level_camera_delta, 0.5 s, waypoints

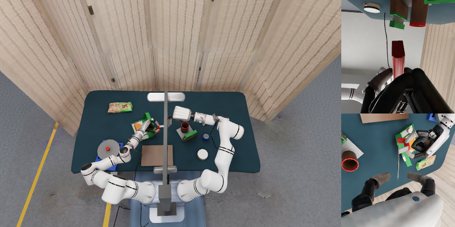R 29 1087 576, -47 85 22, -87 -49 2, 34, tips 14 93 122, 5 126 151, -8 78 94, -25 81 77, -43 76 77. L -67 1205 567, 100 9 3, -3 7 100, 18, tips 17 96 114, 44 113 140, 34 76 79, 51 74 70, 61 80 51. Camera 1396, 1 87 49, 100 -1 0

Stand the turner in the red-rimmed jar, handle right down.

R481535496500500500500t500500499i500500500 L500500500500500500482t500500500i500499500
